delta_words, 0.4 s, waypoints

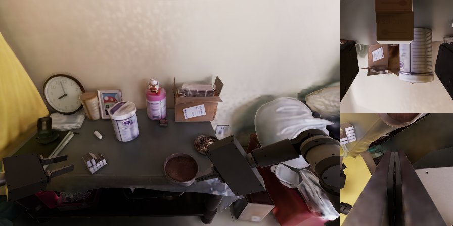R 99 434 277, -73 67 14, 58 71 -40, 0. L -397 480 361, 61 42 67, -73 0 68, 60. Base. Camera 583, 0 56 83, 100 0 0

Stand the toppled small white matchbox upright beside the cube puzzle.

R right 0 L left 2 up 2 near 1 tipaway 0 B500500500
